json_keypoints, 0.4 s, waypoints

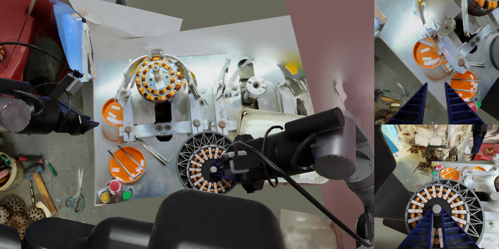R 219 -34 221, -26 72 -64, 94 35 0, 16. L 304 308 104, 26 -43 -87, -39 -87 32, 33. Camera 136 16 1036, 21 4 -98, 17 -98 0
{"right": {"points": [250.5, -120.7, 297.9, 201.9, -40.6, 220.8, 235.4, -28.2, 220.8]}, "left": {"points": [273.0, 359.8, 207.7, 293.5, 285.2, 112.2, 313.8, 330.7, 95.5]}}

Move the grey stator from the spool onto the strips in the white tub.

{"right": {"points": [250.0, -121.2, 313.3, 208.6, -38.0, 236.6, 227.4, -31.1, 236.6]}, "left": {"points": [272.8, 359.8, 207.7, 293.4, 285.2, 112.2, 313.6, 330.6, 95.5]}}
